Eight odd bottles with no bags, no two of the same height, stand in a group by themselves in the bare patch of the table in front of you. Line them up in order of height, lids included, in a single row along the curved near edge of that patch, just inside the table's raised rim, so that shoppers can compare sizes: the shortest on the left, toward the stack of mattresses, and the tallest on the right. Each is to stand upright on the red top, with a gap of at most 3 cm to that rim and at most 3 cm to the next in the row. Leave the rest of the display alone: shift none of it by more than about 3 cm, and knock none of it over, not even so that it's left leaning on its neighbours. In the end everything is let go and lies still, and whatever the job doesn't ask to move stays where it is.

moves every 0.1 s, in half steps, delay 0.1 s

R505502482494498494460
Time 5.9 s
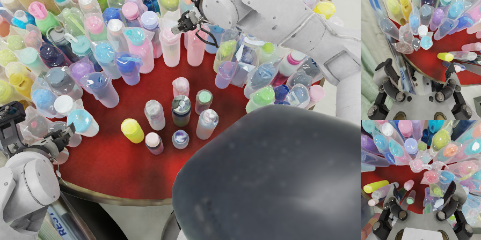C576 R506677369462583540571499570121e601649323 L420670281474581552590500544121e428589175

R511504463490494490460
R513502437483490484460
R518504419478488477477e505436512
R522504412477486474489e507400513
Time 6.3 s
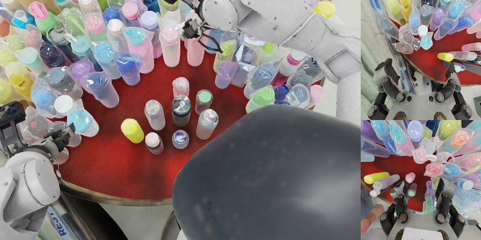C576 R509680356470592525566501575070e601643324 L420670281474581552590500544121e428589175

R531500417481486472500
R532498418482488470500
R529500411480486469500e479398498
R527500410481486467500
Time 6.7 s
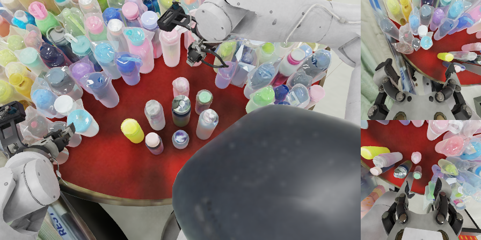C576 R515681336488599506559502581068e599625325 L420670281474581552590500544121e428589175

R528498413483486468500
R526502408483484468500
R527504410484484466500
R526508412486484467500e435428477
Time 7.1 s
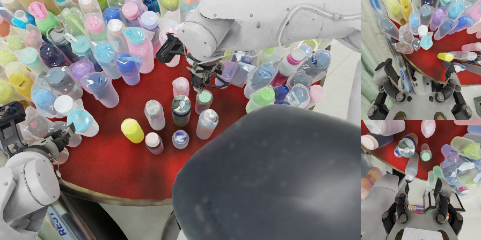C576 R520682317511599491551502586068e591610323 L420670281474581552590500544121e428589175

R524512416487484468500
R519528440493488476500
R513542455493492483500e451488490
R509542475494496490500e464486490
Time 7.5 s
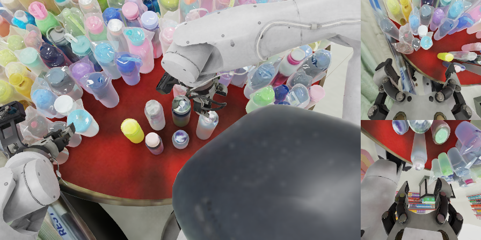C576 R524687303528595484544502590068e581603320 L420670281474581552590500544121e428589175

R506532494501498494500
R501514503
R500506500
hold
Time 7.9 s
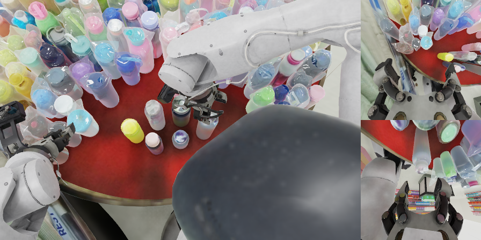C576 R524691302531594485543500590068e577603319 L420670281474581552590500544121e428589175

hold
R500524500
R500548500
R503558499
R501558498e476508499
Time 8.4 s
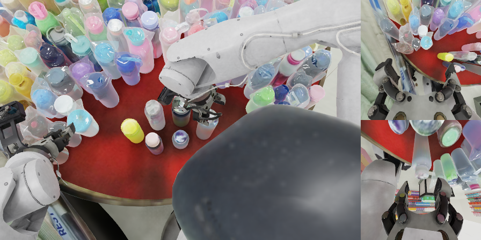C576 R524698302530594485543500590068e575604320 L420670281474581552590500544121e428589175

R501540498498500499480e477494492
R504520502501498498480
R500504504502500501460
R499500502500500500460
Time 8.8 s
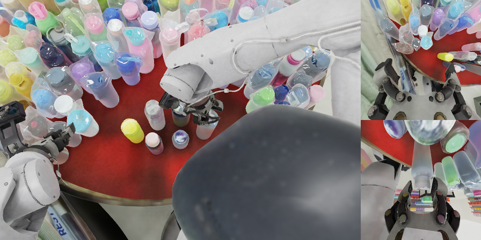C576 R524704302531594485543501590041e572604319 L420670281474581552590500544121e428589175

R502484496500500500460e499474488
R506468492500498500460e502462483
R520458470502494501460
R534456445502492501490
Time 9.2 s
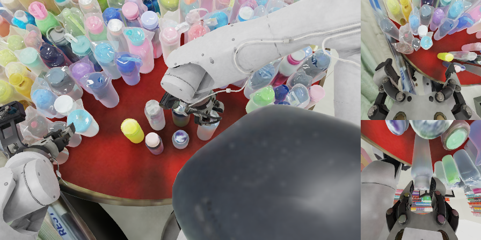C576 R526699299531594485542500591042e573600318 L420670281474581552590500544121e428589175

R533470443500490500490
R525486457499492502490
R515496476
R505496491e499488493
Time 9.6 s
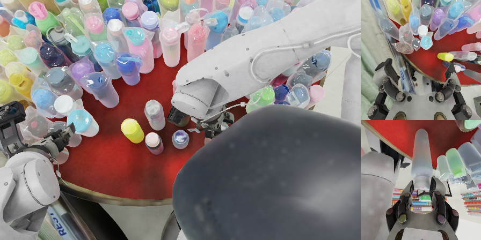C576 R532696290532594486537501593042e576597316 L420670281474581552590500544121e428589175

R497496501e498488492
R499496502
hold
hold
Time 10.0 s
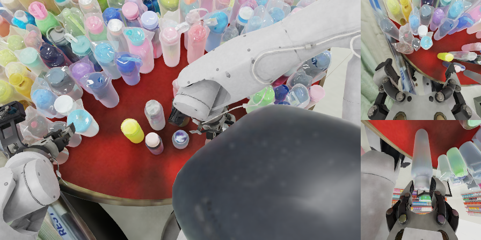C576 R532696290531594486538501593042e577595316 L420670281474581552590500544121e428589175

R516496474500496500490
R532496449500492500490
R549500420500488500490
R557506406500486500490
R553516417498486499490
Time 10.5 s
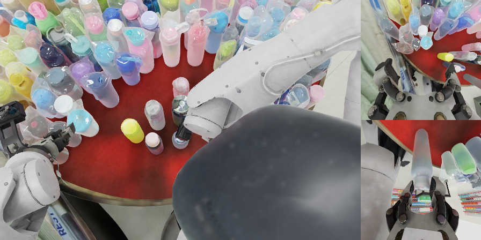C576 R540696276532594489532500595042e576595315 L420670281474581552590500544121e428589175

R540524437498488499490
R523528465500494500490e470498493
R512530482e468492488
R505522498
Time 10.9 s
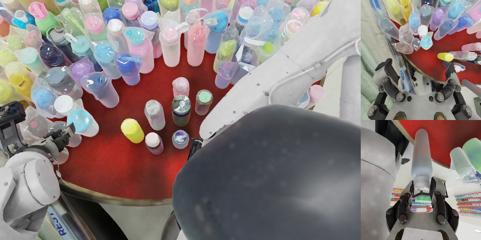C576 R545702268532594490527501596042e573596315 L420670281474581552590500544121e428589175

R503512499
R501506498
Re491488491
Re494488490
